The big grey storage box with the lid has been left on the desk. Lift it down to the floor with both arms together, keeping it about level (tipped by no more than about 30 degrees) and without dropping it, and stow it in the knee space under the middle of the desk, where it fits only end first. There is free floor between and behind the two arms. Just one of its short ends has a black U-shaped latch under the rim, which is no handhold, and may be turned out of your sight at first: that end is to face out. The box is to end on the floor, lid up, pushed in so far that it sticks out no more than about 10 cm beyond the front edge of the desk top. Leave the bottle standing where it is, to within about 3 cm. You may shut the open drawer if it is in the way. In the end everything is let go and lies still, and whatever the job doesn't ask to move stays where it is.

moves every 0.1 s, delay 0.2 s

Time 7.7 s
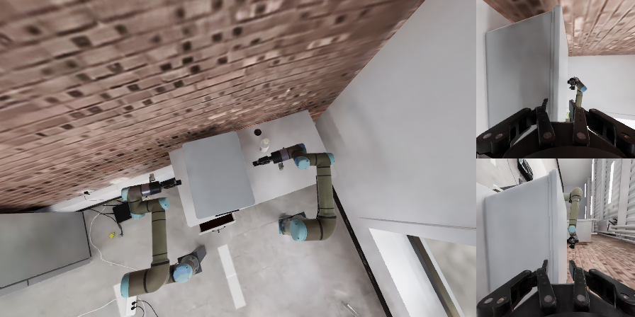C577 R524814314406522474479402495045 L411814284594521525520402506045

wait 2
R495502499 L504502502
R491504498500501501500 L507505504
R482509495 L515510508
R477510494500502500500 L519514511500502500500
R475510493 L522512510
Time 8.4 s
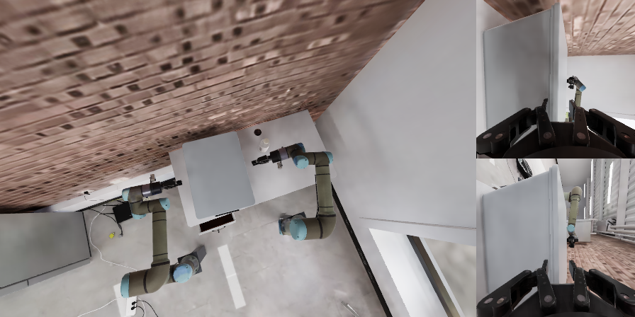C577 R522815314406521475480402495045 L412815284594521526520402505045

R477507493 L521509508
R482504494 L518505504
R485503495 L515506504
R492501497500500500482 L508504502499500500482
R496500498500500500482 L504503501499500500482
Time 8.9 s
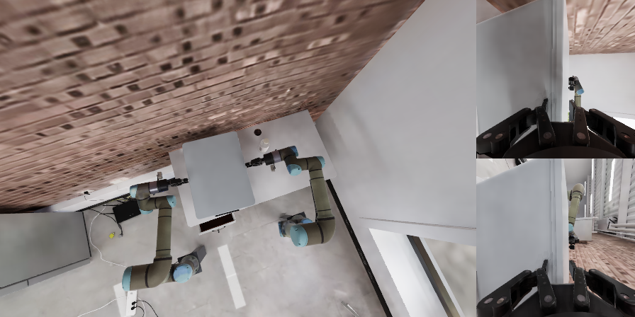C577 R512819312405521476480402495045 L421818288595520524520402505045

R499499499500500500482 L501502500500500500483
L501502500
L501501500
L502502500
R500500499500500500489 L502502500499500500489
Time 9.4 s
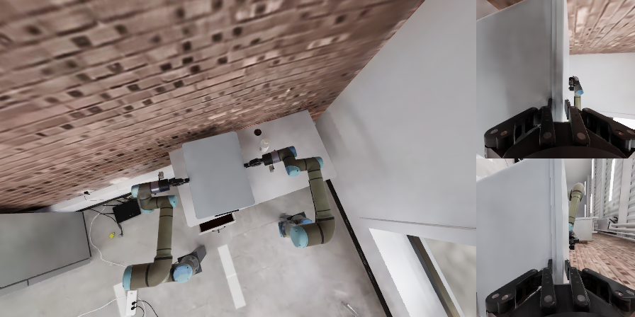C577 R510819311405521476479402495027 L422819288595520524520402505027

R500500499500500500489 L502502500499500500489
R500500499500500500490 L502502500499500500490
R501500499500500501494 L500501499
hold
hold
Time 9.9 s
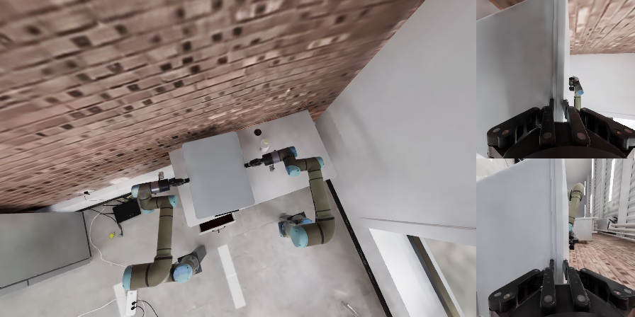C577 R511819311405521476480402495021 L422819288595520524520402505021

hold
hold
L500500500
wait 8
R500500500
hold
hold
hold
hold
hold
R500496500 L500496500
R499492500 L500492500
R499484500 L500485500
R498480499 L501479499
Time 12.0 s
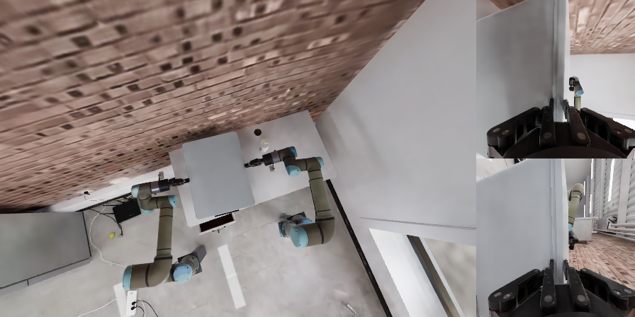C577 R511819311405521476480402496021 L422819288595521524520402506021

R498479494501501500490 L500477497501501500490
R498481489501502500490 L499479495501503500490
R498485483501503500490 L498483493501504500490
R498490482501503501490 L498488492501504500490
R498494481501503501490 L498492492501504500490
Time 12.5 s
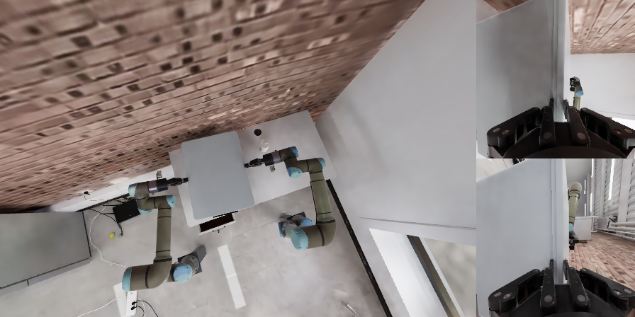C577 R510812309405522477479402496021 L421812288595521523520402506021

R498494481501503501490 L498493492501504500490
R498495482500504501490 L498494492501504499490
R498495482500504501490 L498495492501503499490
R498496483501503501490 L499495493501503499490
R498496482501503501490 L499494493501503500490
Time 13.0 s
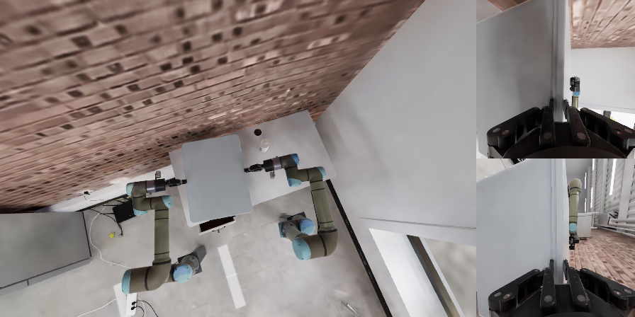C577 R510810301404521483479402497021 L420811285596521517521402505021

R499497482 L499495493501504500490
R499498482501503501490 L499496493501504500490
R499498482501503500490 L499497493501504499490
R499498481500504500490 L499498494501503499490
R499498481500503500490 L500497494501503499490
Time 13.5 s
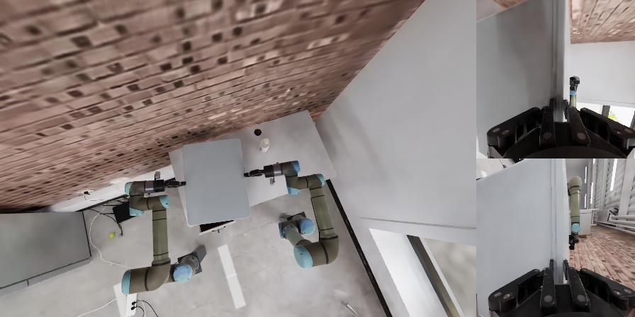C577 R510810294403521488479402498021 L419810282597521512521402504021

R499499481500503501490 L500497494501503500490
R499499479501503501490 L500497494501504500490
R500498478501504501490 L501497493501505500490
R500498477501504500490 L501498493501505500490
R500498476500504500490 L501498492500505500490
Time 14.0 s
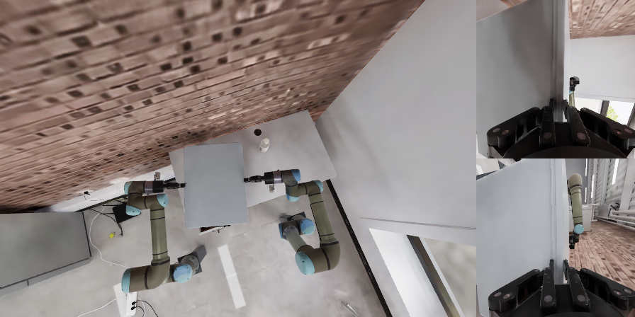C577 R510810285402521494479402499021 L418810279598521507521402502021

R500499474500504500490 L502499491500505500490
R501499473501504501490 L502498491501505499490
R501499475501504501490 L503499492501504499490
R501498478501504501490 L503498493501504500490
R500498482 L503499494500503500490
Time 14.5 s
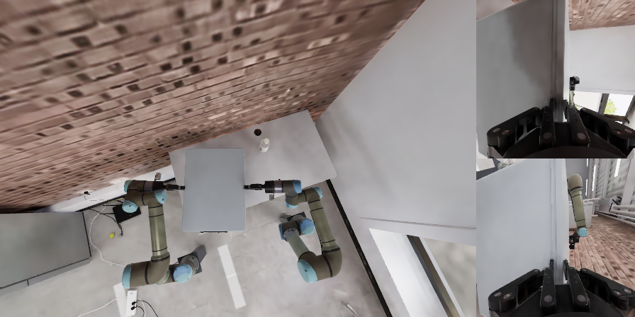C577 R510810275402521501479402501021 L418810275598521499521402501021

R500498486501502500490 L503499496
R500499492 L502499498
R500499495 L502498499
R500499498 L502498500
R500499498 L502498500
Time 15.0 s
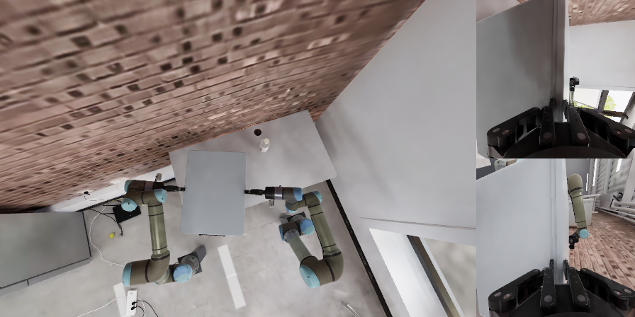C577 R510810269402521505479402501021 L418810273598521496521402500021

R500498499 L502498500
R500498499 L502498500
R500498499 L502498500
R500498499 L502498500
R500498499 L502498500
R500498499 L502498500
R500498498 L502498500
R500498498 L502498500
R500498499 L502498500
R500498495 L502498499501502500490
R500498491500501500490 L503498497
R501499484500502500490 L503499494500504500490
R501499480500503500490 L504499493500504500490
R502499475501504501490 L505498491500505500490
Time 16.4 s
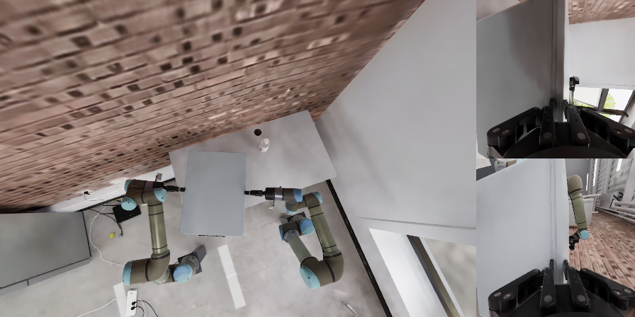C577 R510810267402521506479402502021 L419810272598521494521402499021

R502499471501505501490 L505499490501505500490
R502499468501506501490 L506499488501506500490
R502499467501506500490 L507499487501506500490
R503499467500506500490 L508500486500506500490
R504499467500505500490 L509500486500506500490
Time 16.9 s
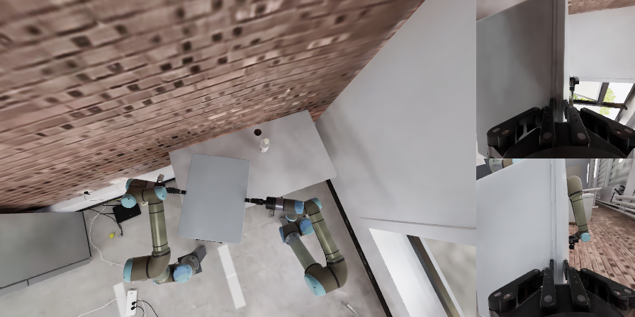C577 R511810255403521514480402503021 L420810267597521487521402498021

R504499467500505500490 L510499486500506500490
R504499467501505500490 L510499486501506500490
R504499469501505500490 L510499487500506499490
R505499472501504501490 L511498487500505499490
R505499474500504501490 L511498488500504500490
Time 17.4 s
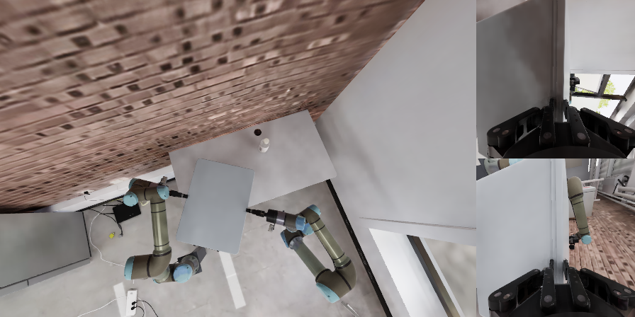C577 R513810240405521523479402505021 L423810261595521478521402496021

R505499475500504501490 L511499488500504500490
R505499476501503500490 L511498488501504500490
R506499478501503500490 L511498488501504500490
R507499479 L512498488501504500490
R508498479500503500490 L513497487500504500490
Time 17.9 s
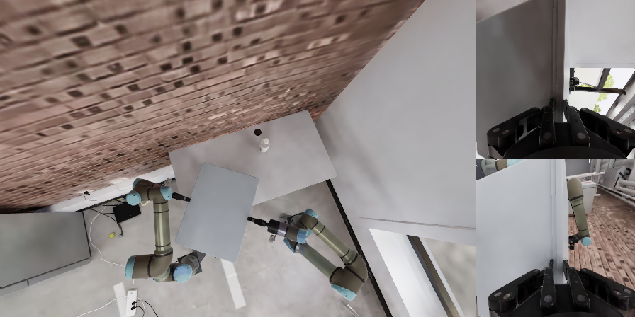C577 R515810229407521529480402506021 L427810256594521472520402494021

R509498480500503500490 L514498487500503500490
R509498480500503501490 L514498487500503500490
R510498482501503501490 L515498489
R511498481501503501490 L516497489500503499490
R513499482501503500490 L518497490500503500490
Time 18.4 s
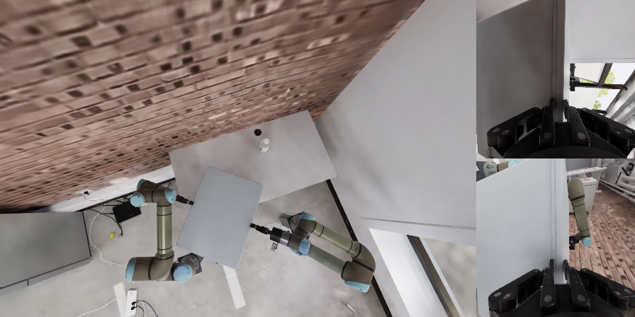C577 R519810219408521533480402508021 L433810251592521467520402494021

R513498483500503500490 L519497491500504500490
R514498484500503500490 L519498492501503500490
R514497485500503501490 L520498492500503500490
R514498486500503501490 L520497494500503500490
R514497486500503501490 L520497495500503500490
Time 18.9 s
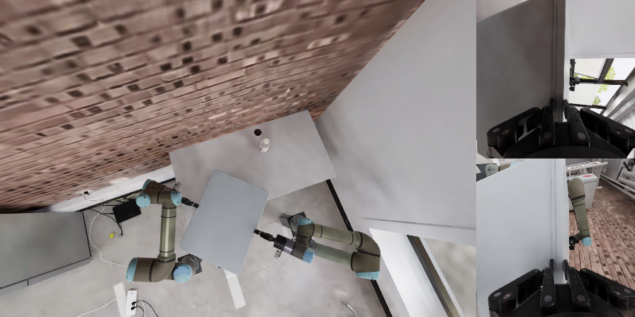C577 R525810211410521538480402508021 L440810247590521462519402492021

R513498486500503500490 L520497496501504499490
R513498487501504500490 L520498497501504499490
R513498487500504500490 L521497497500504500490
R514498487500504500490 L521498498500504500490
R514497488500504500490 L522498499500504500490
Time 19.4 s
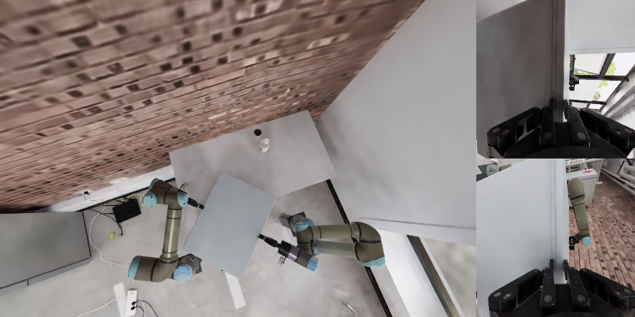C577 R532810205412521543481402509021 L449810245588521457519402491021

R514498488501504500490 L523498499500504499490
R514498487500505501490 L524498499500504500490
R515498486500505501490 L525498499500505500490
R515498485500505501490 L526498500500505500490
R516497485500505500490 L527498499500506500490
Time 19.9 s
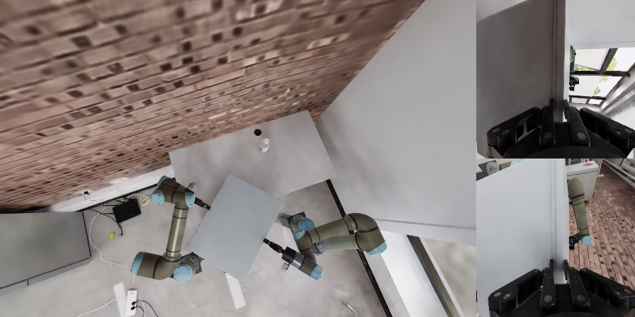C577 R538810199415521549482402510021 L458810244585521452518402490021

R516497485500505500490 L527498498500505500490
R515497485500505500490 L526498497500505500490
R513498487500504500490 L522498496500504499490
R511498488500504501490 L520498496500504499490
R509498490500503501490 L516498496
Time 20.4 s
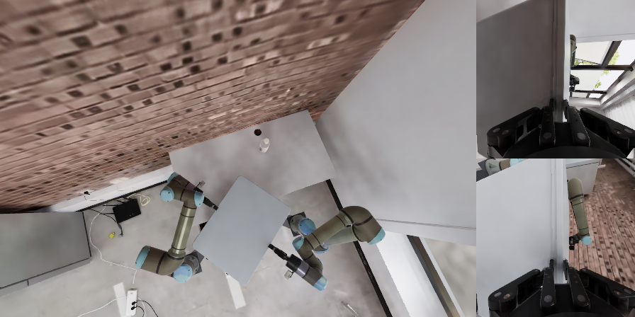C577 R545809192419521555482402512021 L469809244581521445518402488021

R508498490 L515498496500502500490
R507497492500502500490 L513498496
R507498492 L512497495500502500490
R506497493500502500490 L511497495
R506498493 L510497494
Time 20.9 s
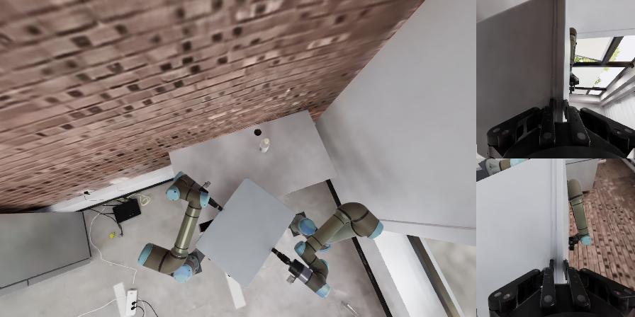C577 R549809187421521558483402512021 L476809242578521442517402488021

R505497493500502501490 L509498494500501500490
R505498493 L509497493
R505497493 L508497493500502500490
R505498494500501500490 L508497493
R504497494 L508497494
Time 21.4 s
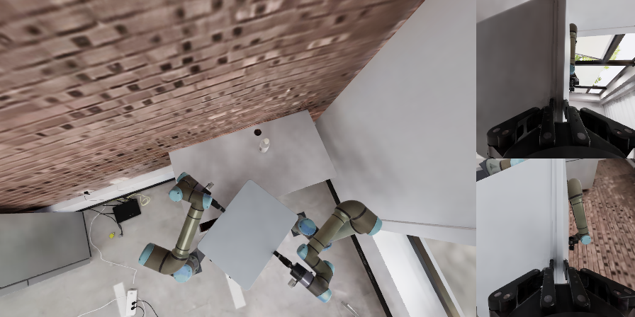C577 R552809183423521560483402512021 L479809240577521440517402488021

R504498494 L507499494
R504497494500501501490 L506498494
R503498495 L506497494
R501498497 L504497496
R500498499 L502497498
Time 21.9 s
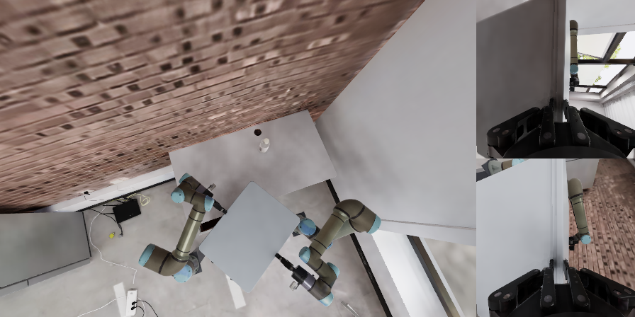C577 R554809180423521561483402513021 L482809238577521439517402488021

R500498500 L502497499
R500498501 L502497499
R500498501 L502498499
R500498501 L502498499
L502498499
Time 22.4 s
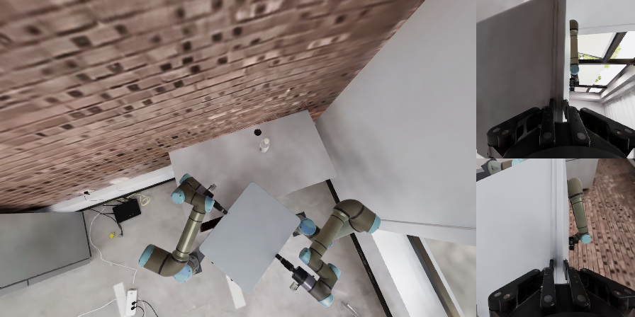C577 R554809180423521561484402513021 L483809237577521439517402488021

L501497499
R500498501 L501497499
R500498501 L501497499
R500498501 L502498499
R500498501 L502498499
R500498501 L501498499
R501498498 L503498497500501499490
R503498496 L505498495
R504498493500501500490 L506498493
R504498493 L506498493
R504498491 L506497492
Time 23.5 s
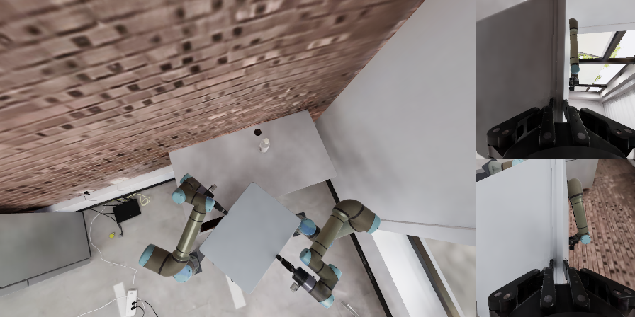C577 R555809179424521561484402513021 L483809236576521438516402487021

R504499491 L507498492500501500490
R504499490499501501490 L507498491
R505499490 L507498490
R505499488 L507498488
R505499488 L508498488
